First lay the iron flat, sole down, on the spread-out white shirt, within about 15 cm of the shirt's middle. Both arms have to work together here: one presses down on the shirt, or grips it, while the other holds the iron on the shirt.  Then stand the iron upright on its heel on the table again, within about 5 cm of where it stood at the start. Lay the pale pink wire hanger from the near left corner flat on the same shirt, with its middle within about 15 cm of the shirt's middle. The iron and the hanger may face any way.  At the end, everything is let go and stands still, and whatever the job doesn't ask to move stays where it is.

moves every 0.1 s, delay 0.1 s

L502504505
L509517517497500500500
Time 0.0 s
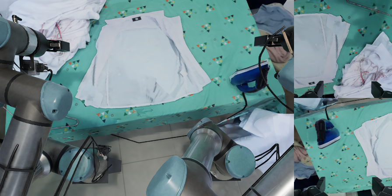C571 R605651346499588547400499500087 L422655344498589545400497501088

L518537535493500500500
L528563553488500500500
L537591568484500500500
L530579556486500500500
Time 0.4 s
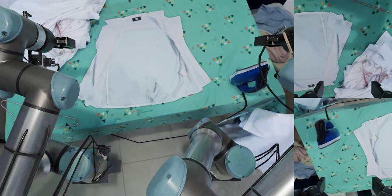C571 R605651346499588547400499500087 L426662352498591540400497501088

L533600560484499499500
L533620558482499499500
L526600545485499499500
L527620542483499499500
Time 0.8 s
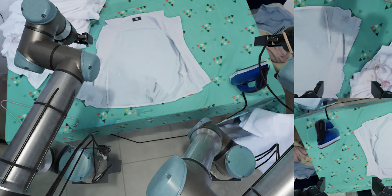C571 R605651346499588547400499500087 L433685367499596528400498501088

L525632535482498499500
L519608525486499500500
L517617519485498500500
L514615510485498500500
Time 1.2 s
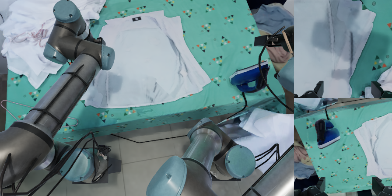C571 R605651346499588547400499500087 L439713376499599514400499501088

L512610505486498500500
L508590501488498500500
L505563499492499500500
L502538498495499500500
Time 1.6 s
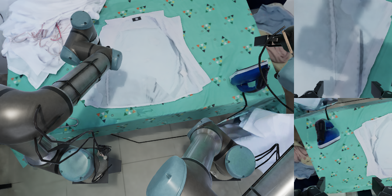C571 R605651346499588547400499500087 L442739378500600503400500499088

L501520498
L500510499
L500505499
L500503499
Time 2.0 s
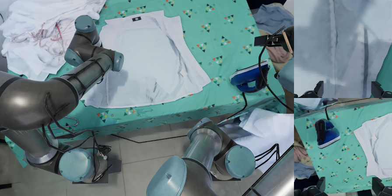C571 R605651346499588547400499500087 L443745378500600500400500499088

hold
hold
hold
R501502500
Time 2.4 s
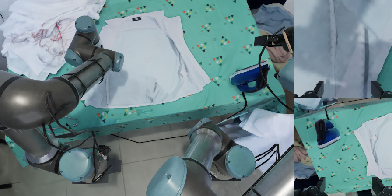C571 R605651346499588547400499500087 L443746378500600500400500499088

R505507499499498500500
R510516498499497501500
R516526497498494502500
R522538495498492503500
R527547492498490504500
R531555490498488505500
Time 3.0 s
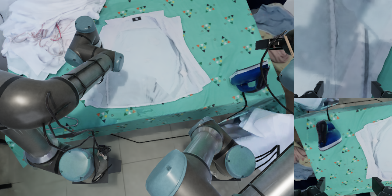C571 R609656346496589545400498496087 L443746378500600500400500499088

R534562487500487505500
R536566484502486506500
R536569481504486506500
R536569479507486507500
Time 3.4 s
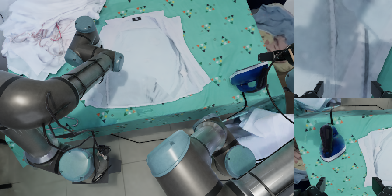C571 R617671343488589544401494486087 L443746378500600500400500499088

R534568477510487506500
R532566477513488506500
R529562477515489505500
R526558477517490503500
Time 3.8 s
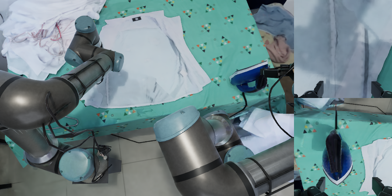C571 R625687338478585548404490474087 L443746378500600500400500499088

R523553479518492502500
R521547480518494500500
R518541483518496499500
R516535485517497498500
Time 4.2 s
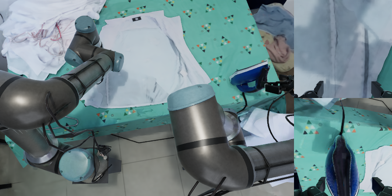C571 R631700333472577558407492465087 L443746378500600500400500499088

R513529488515499497500
R511523490512499497500
R508516493509500498500
R505510496506500498500
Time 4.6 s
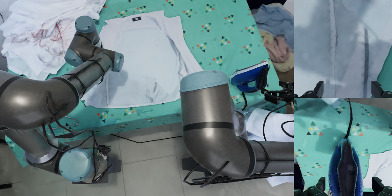C571 R635707330472569566407498463087 L443746378500600500400500499088

R502506498503500499500
R501503499
hold
hold
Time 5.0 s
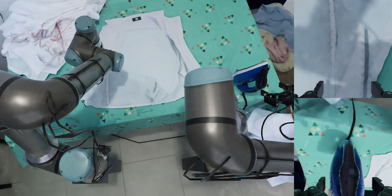C571 R636709329473567569407500463087 L443746378500600500400500499088

hold
hold
hold
R498504504 L500501500500500500460
R497508508 L500501500500500500460
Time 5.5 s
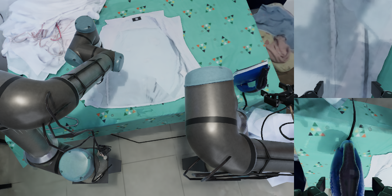C571 R636710329473567569407500463087 L443746378500600500400500499088

R495512512 L500502500500500500460
R494514515500501500500 L500503500
R493514515 L500503500500500500460
R493514515 L500504500500500500463
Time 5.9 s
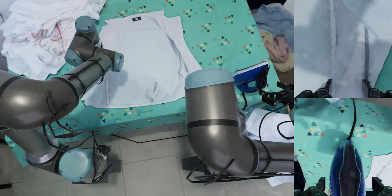C571 R635712332473567569407500463087 L443746378500600500400500499053

R493514515 L500505499500500500474
R494514514 L499506499500500500474
R494513513500501501500 L499506499500500500484
R494512513 L499506499
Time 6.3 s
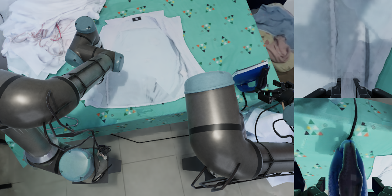C571 R633715335473567569407500464087 L443747378500600500400500499023

R495511512 L499505499
R496509510 L499505498
R496508509 L499505498
R496507508 L499505498
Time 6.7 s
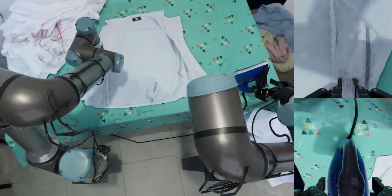C571 R632718338473567569407500465087 L443748378500600501400500499022

R496507507 L499505498
R497506507 L499505499
R497506506 L499505499
R497506506 L500504499
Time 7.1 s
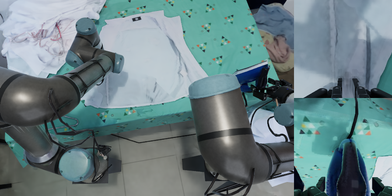C571 R631720339473567569406500465087 L443749378500600501400500499022

R497505505500501500500 L499504499
R498505505 L499504498
R498504504 L499504498
R498503504 L499504498
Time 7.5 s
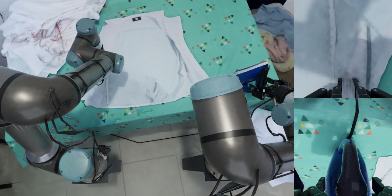C571 R631721341474567570406500465087 L443749378500600501400500499022

R498503504 L499503499
R498503504 L499503499
R498503503 L499503499
R498503503 L499503499
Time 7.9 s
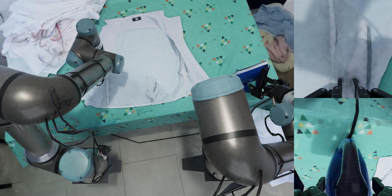C571 R630722342474567570406500465087 L443750378500600501400500499022

R499503503 L500503499
R499503503 L500502499
R499502503 L500502499
R498502503
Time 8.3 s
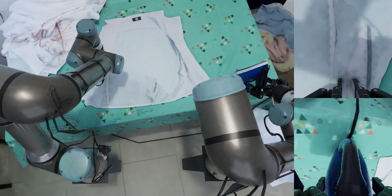C571 R630723342474567570406500465087 L443750378500600500400500499022

R498502503
R498502503 L500501500
R499502502
R499501502
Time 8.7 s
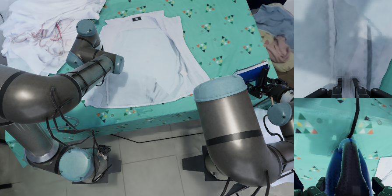C571 R630723343474567570406500465087 L443751378500600500400500499022

hold
hold
hold
hold
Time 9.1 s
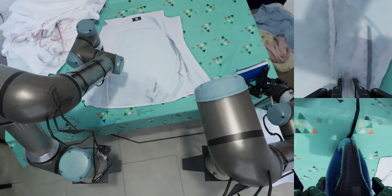C571 R630723343474567570406500465087 L443751378500600500400500499022

R500500500500500500460 L500501500
R500500500500500500460 L500502500
R500500500500500500460 L500503500
L500503500
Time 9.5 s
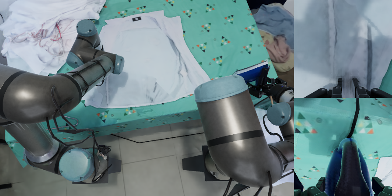C571 R630723343474567570406500465082 L443751378500600500400500499022

R500500500500500500460 L500502499
R500500500500500500460
R500500500500500500460
R500500500500500500460
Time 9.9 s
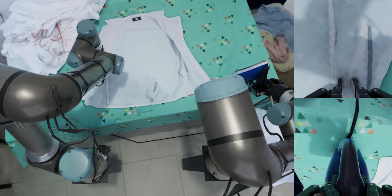C571 R630723343474567570406500465048 L443751378500600500400500499022

R500500500500500500460
hold
R500493501
R500486502
R498474505498500499490
R497462509496500497490
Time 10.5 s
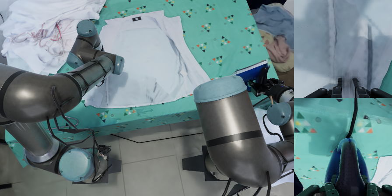C571 R629723343474567570406499465048 L443751378500600500400500498022

R493456515491500495490
R488452519486500494490
R485452522482500493490
R483451524480501491490
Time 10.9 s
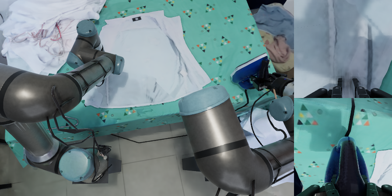C571 R627714346475572565406499465047 L443751378500600500400500498022

R487462519485501493490
R492472514490501494490
R496482509495501496490
R499489505498500498490
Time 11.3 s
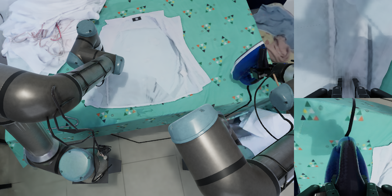C571 R624705350480582554406500465047 L443751378500600500400500498022

R501493503
R501496502
R501497501
hold
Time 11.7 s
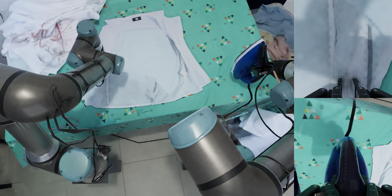C571 R623703351481583553406501465047 L443751378500600500400500498022

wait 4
R500501500
R497500502499501501490
R494499506498501503490
R490497510496502505490
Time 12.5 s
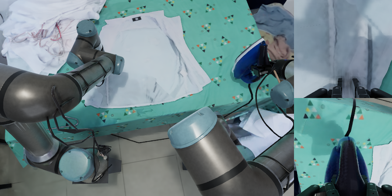C571 R623703352481583553406501465047 L443751378500600500400500498022

R487495515494503508490
R482493519492504510490
R477492524490505512490
R472491528487506513490
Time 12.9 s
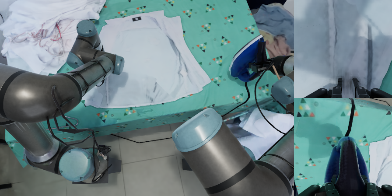C571 R620702355477584550406494468047 L443751378500600500400500498022

R467491532485507514490
R462492536483508514490
R456493539481509514490
R450494542479510514490
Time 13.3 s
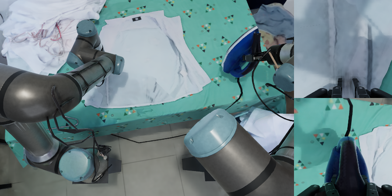C571 R613699362470586541406480474047 L443751378500600500400500498022

R443495544477511513490
R436497545476512511490
R429499546474512509490
R423501545473512507490
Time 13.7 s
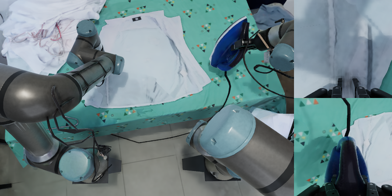C571 R600698372464589528407466488047 L443751378500600500400500498022

R416504544473513505490
R410506542472513503490
R404509538473513500490
R399512534473514498490
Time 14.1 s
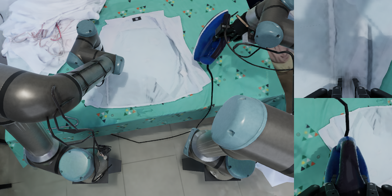C571 R580699382461592511408461506047 L443751378500600500400500498022

R395514529474514495490
R392516523475513493490
R390518517477513491490
R390520511478512489490
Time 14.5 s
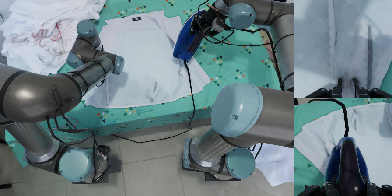C571 R555702389465593495409467524047 L443751378500600500400500498022

R391521505480512488490
R394522500482512487490
R398522495485511486490
R404522491487510486490
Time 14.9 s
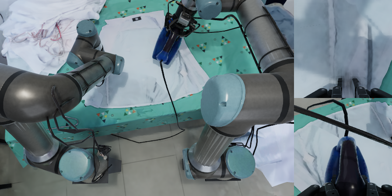C571 R529707390472594482410481538047 L443751378500600500400500498022

R412521488489509487490
R420520486491508488490
R430518485492507489490
R441516485494506490490
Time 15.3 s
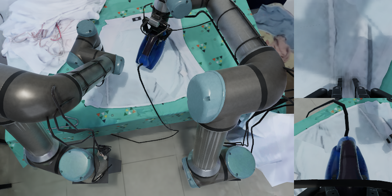C571 R508711387481595475411495546047 L443751378500600500400500498022

R453513487495505492490
R467509490497503494490
R479506493498502496490
R488504496499501497490
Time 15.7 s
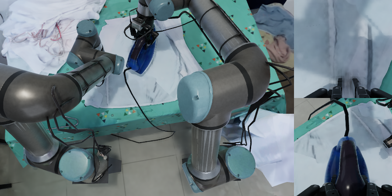C571 R496715384486595471413503550047 L443751378500600500400500498022

R494502498
R497501499
hold
hold
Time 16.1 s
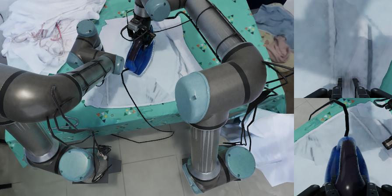C571 R494715383488595471414504550047 L443751378500600500400500498022

hold
hold
R501506502498500501490
R503511505495500503490
R504515507493500504490
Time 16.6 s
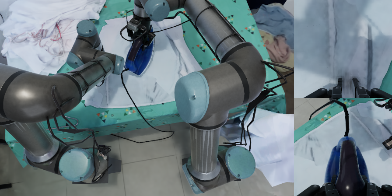C571 R494716383488595470414505551047 L443751378500600500400500498022

R504513507494500504490
R505515508492500505490
R505515509491500506490
R506517510490500506490
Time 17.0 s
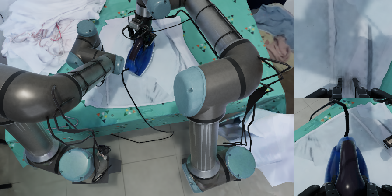C571 R494719385486593465414506550047 L443751378500600500400500498022

R505514508492500505490
R506514509491500506490
R506514510490500507490
R507514511488500508490
